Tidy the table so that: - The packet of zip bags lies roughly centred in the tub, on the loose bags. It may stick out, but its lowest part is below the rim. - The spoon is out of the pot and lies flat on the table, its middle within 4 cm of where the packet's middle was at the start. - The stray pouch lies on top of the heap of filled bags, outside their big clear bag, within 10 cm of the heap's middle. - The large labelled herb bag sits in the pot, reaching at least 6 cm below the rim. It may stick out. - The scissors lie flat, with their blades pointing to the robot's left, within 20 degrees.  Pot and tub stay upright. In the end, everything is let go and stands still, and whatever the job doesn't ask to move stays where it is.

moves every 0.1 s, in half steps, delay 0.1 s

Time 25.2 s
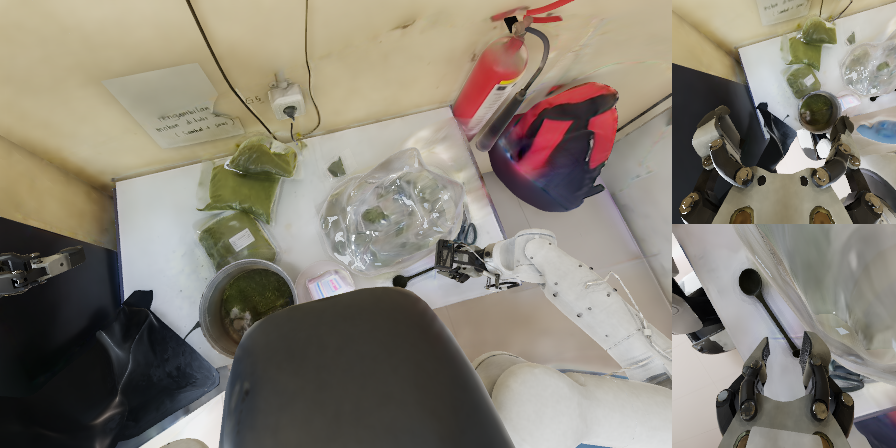C574 R572723287445583509524506597044e639640217 L401610274501583556600499500120e412574162

R531496526497556495506
R532500522495556495500
R532500522495556495506e483536459
R532500522495556495500e482542463
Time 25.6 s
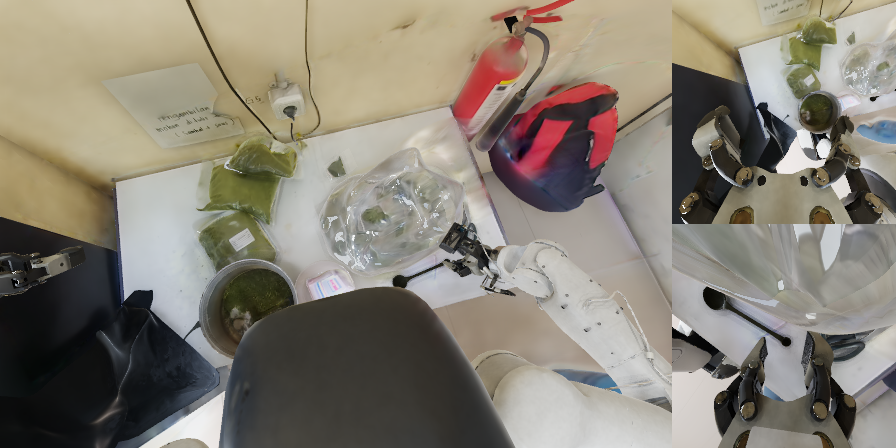C574 R579723293457586528562506578051e637644208 L401610274501583556600499500120e412574162

R527496527499556498506
R527496525497554495500
R530500521495554495506
R527500523497554495500
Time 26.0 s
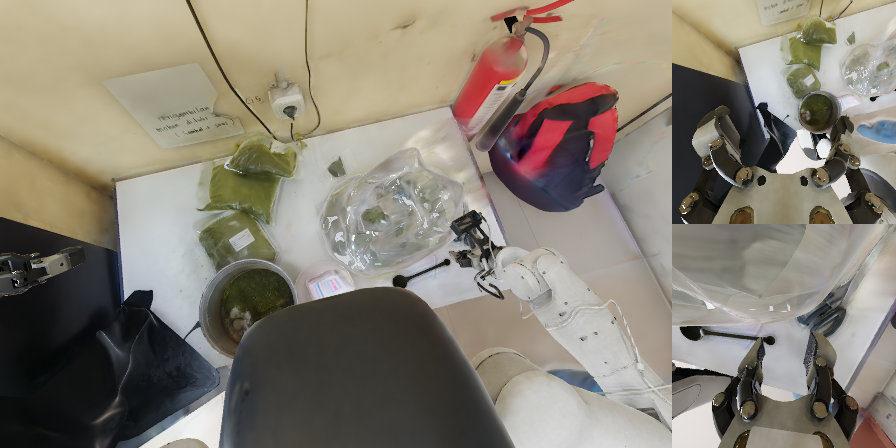C574 R587723298476588540589504545058e635649204 L401610274501583556600499500120e412574162

R527500523497554495506
R526500522497554495500
R525504524497554495506
R525508524495552497500
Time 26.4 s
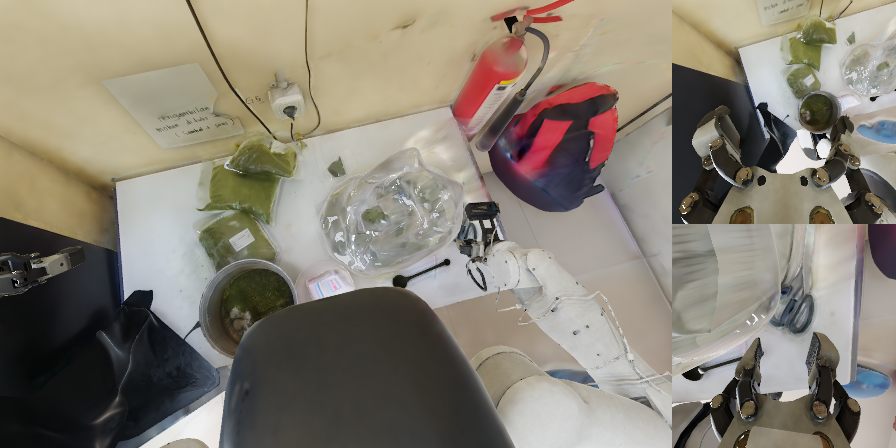C574 R594724303498590544600501504065e635652209 L401610274501583556600499500120e412574162

R518528521497532497500
R508544518500514498500
R503534505498506500500e493522511
R500512500e494516501
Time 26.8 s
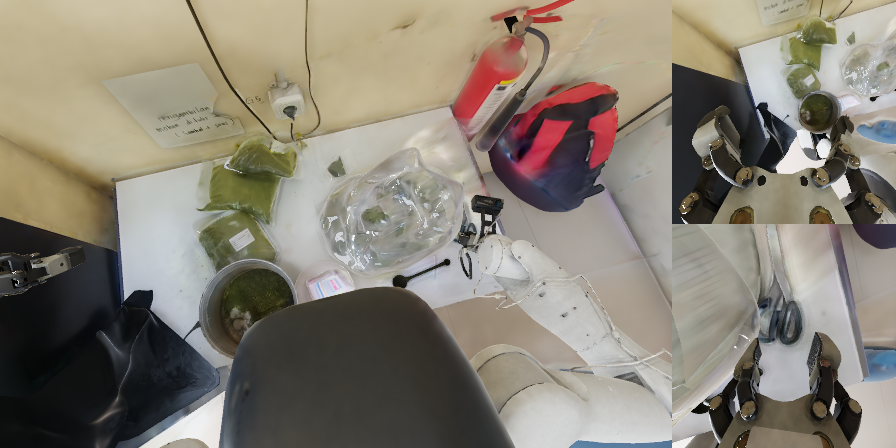C574 R597729307509590542599498483068e636654217 L401610274501583556600499500120e412574162

hold
hold
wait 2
R504506509500504500500
R508510518500506500500
